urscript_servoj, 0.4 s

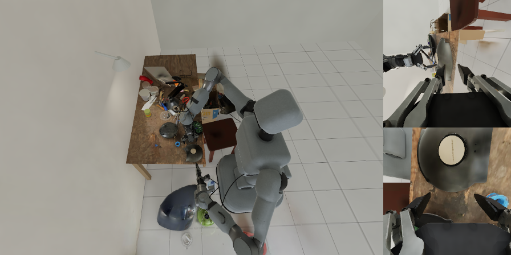R joints -137 -34 73 102 31 -19 -49, 384 -236 26, -6 17 -98, 98 19 -3, 100. L joints 25 -38 52 -96 55 -28 -12, 345 -32 21, 13 -93 -35, -7 34 -94, 29. Camera 398 384 1274, -2 -53 -85, -100 5 -1
servoj([-2.3875, -0.6021, 1.2821, 1.7756, 0.5446, -0.3261, -0.8521]) # right
rq_move(0) # right
servoj([0.4417, -0.6569, 0.9044, -1.6815, 0.9535, -0.4944, -0.2076]) # left
rq_move(181) # left

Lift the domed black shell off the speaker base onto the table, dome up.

servoj([-2.3327, -0.5790, 1.2839, 1.8050, 0.5448, -0.3398, -0.8969]) # right
rq_move(1) # right
servoj([0.4338, -0.5936, 0.8986, -1.7305, 0.9432, -0.5160, -0.2159]) # left
rq_move(179) # left
